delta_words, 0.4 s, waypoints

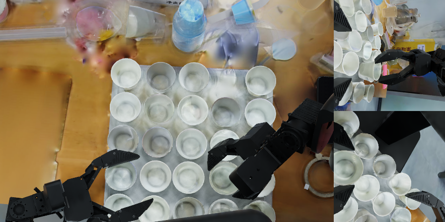R 118 943 36, -35 88 -32, -68 -1 73, 66. L -42 944 38, 92 24 30, 31 0 -95, 85. Camera 1060, 0 98 18, 100 0 0

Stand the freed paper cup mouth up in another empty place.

R right 3 down 34 near 2 tipaway 0 close 6 L tipaway 0 open 1
